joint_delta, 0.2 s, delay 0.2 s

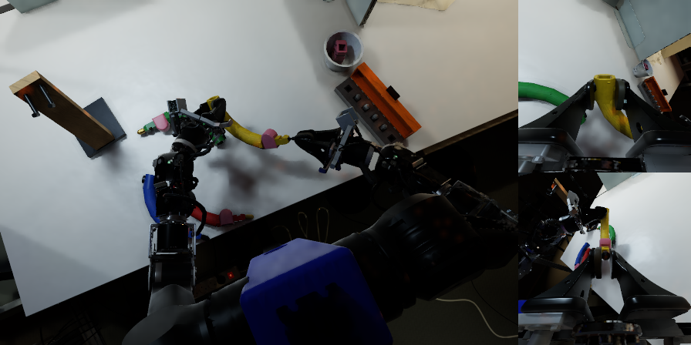R joints -21 43 -14 96 62 29 0, 235 -151 170, 68 68 -27, 43 -67 -60, 12. L joints -19 -7 27 68 -49 -10 28, 393 -9 128, 62 -65 -45, -37 -74 56, 30. Camera 93 12 919, 14 -6 -99, -41 -91 0

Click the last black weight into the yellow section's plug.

R544458469470474490490488 L500499499494496489498470
